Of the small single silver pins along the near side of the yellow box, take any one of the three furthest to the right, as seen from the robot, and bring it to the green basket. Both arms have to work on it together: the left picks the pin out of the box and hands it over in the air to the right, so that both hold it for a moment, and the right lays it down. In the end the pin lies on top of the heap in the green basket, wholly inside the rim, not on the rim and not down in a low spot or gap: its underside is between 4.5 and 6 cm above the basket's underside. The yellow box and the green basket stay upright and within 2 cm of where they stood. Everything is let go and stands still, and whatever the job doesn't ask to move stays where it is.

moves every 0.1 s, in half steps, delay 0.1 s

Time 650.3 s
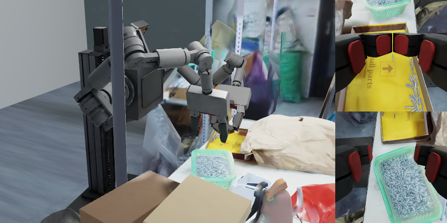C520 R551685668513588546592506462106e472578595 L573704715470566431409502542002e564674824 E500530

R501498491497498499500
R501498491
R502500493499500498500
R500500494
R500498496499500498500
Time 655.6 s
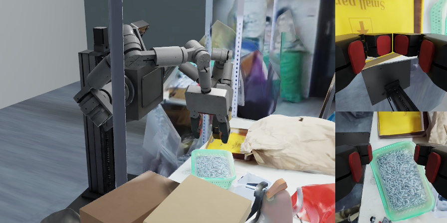C520 R551684663515589542593502463106e469576595 L567713716485590460456457421002e572660808 E500530

L500504500503496501499
L500504500
L500504500501498502499
L500506500501498502499
L500506500503496501499
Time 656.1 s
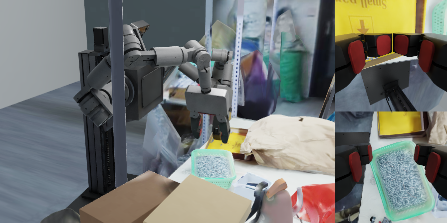C520 R551684663515589542593502463106e469576595 L567715716484591460459458419002e571661807 E500530

L500504500
L500504500501498502499
L500506500501498504499
L500506500501496502499
hold
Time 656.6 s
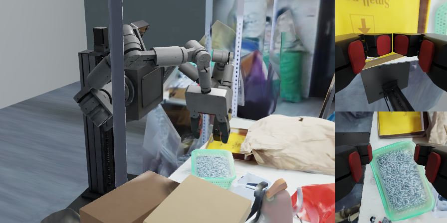C520 R551684663515589542593502463106e469576595 L567716716484591461462458417002e571661807 E500530

hold
hold
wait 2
L503512501
L506522504
L503522503
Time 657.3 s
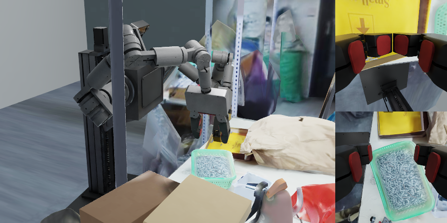C520 R551684663515589542593502463106e469576595 L567718716484591461463458417002e571663807 E500530

L501516502
L500510500
L500508500
L500506500
L500504500
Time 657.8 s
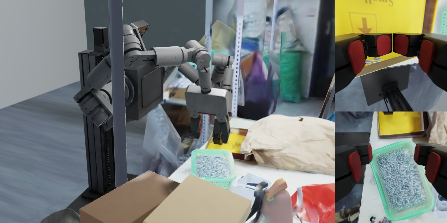C520 R551684663515589542593502463106e469576595 L567721716484591461463458417002e570665809 E500530

L500504500
hold
L502502499
L506502498
L509500496
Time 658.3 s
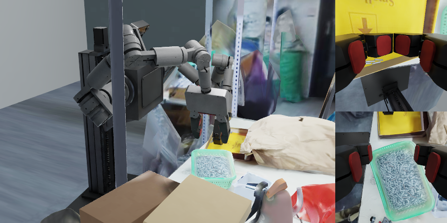C520 R551684663515589542593502463106e469576595 L567722716484591461463458417001e570665809 E500530

L513500495
L517500494
L519500493
L522500492
L524500491e508482493
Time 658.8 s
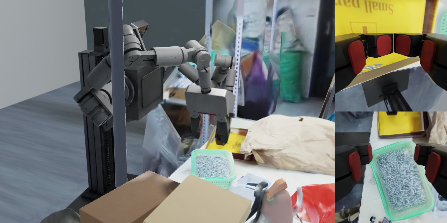C520 R551684663515589542593502463106e469576595 L571722714484590461463457418001e570663807 E500530

L526500490
L524500491
L522500492
L521500492
L519500493
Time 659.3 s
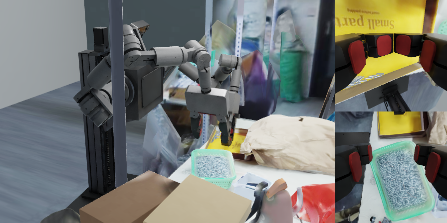C520 R551684663515589542593502463106e469576595 L578722712484591461463458417001e572660806 E500530

L517500494
L511500496
L506500498
hold
hold
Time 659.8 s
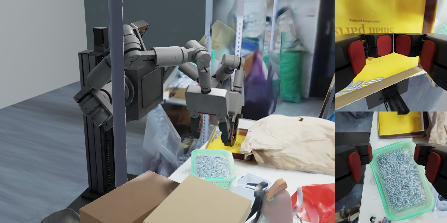C520 R551684663515589542593502463106e469576595 L580722711484591461463458417001e572659805 E500530

L502498499
L503494501
L501492502
L498490501e500496487
L500486500e501494485
L499482498
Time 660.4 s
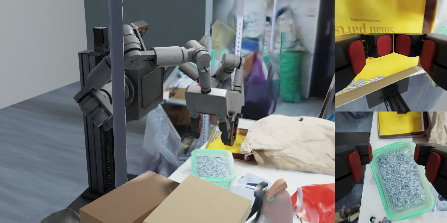C520 R551684663515589542593502463106e469576595 L580720711484591461463458417001e572658804 E500530

L500476500
L500472500
L500470500
L499478498
L499490498e499496485
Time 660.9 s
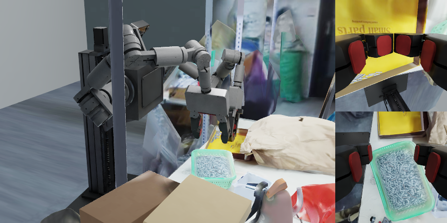C520 R551684663515589542593502463106e469576595 L581714711484591461463458417001e573655802 E500530

Le498502488
hold
hold
hold
L506510500
L515518499
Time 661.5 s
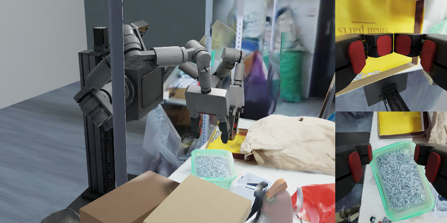C520 R551684663515589542593502463106e469576595 L581714711484591461462458417001e573655801 E500530

L516522498
L513518500
L506516500
L500518500e495514491
L500518500e494514489
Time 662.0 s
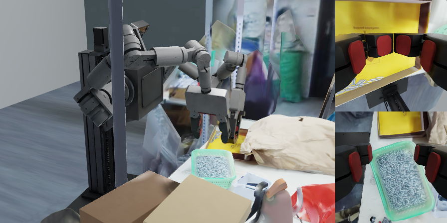C520 R551684663515589542593502463106e469576595 L584719711484591461463458417001e572657801 E500530

L500516500
L500510500
L500508500
L500506500
L500506500
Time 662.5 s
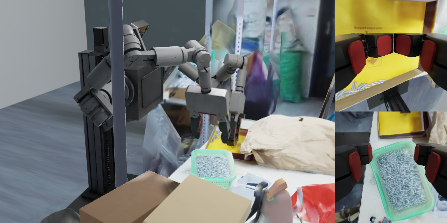C520 R551684663515589542593502463106e469576595 L583721711484591461463458417001e571660801 E500530

hold
L500502500
L497502497
L496502495
L493500492
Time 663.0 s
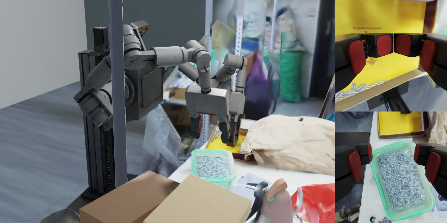C520 R551684663515589542593502463106e470576595 L583722711485591461463458417001e571660801 E500530

L491500488
L488502485
L483502483
L482500479
L481500477
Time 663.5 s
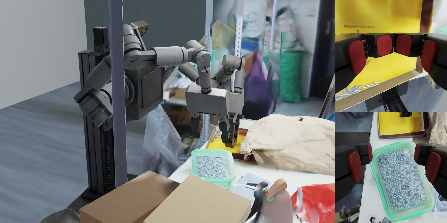C520 R551684663515589542593502463106e470576595 L580722706485591461463458417001e570661799 E500530

L487500488
L487500488
L482502481e493504475
L485500484e493502477
L485500484
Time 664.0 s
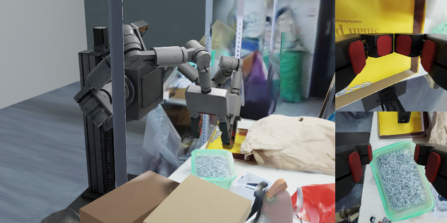C520 R551684663515589542593502463106e470576595 L576722702485591460463458418001e569662795 E500530

L485500482
L489500487
L487502488
L485500484
L489500489
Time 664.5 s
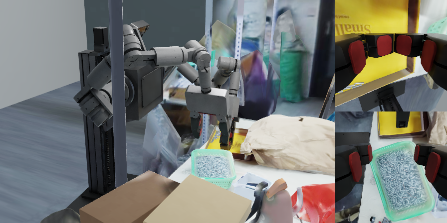C520 R551684663515589542593502463106e470576595 L573722698485591461463458417001e568662792 E500530

L493500492
L492500490
L492500490
L493500494
L497500497
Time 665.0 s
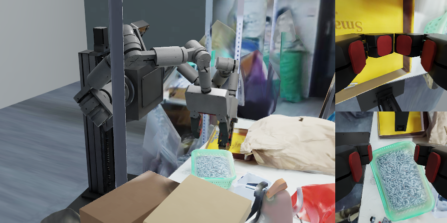C520 R551684663515589542593502463106e470576595 L572722696485591461463458417001e568662790 E500530

hold
L500496500
L498494501
L498492501
L500492500
L500486500
L500482500
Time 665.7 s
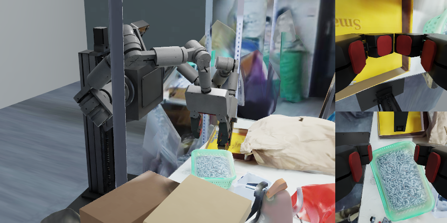C520 R551684663515589542593502463106e470576595 L571721696484591461463458417001e568661789 E500530

L500476500
L500472500
L500470500
L500478500
L500490500
